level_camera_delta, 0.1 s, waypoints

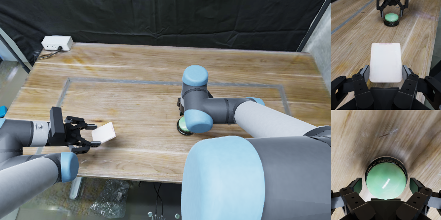R 92 757 421, 1 100 0, 45 0 -89, 85. L -249 667 318, 72 64 27, 36 0 -93, 59. Camera 794, 0 84 54, 100 0 0

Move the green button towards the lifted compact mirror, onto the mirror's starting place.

R500505499500499500500 L499500500501501500488
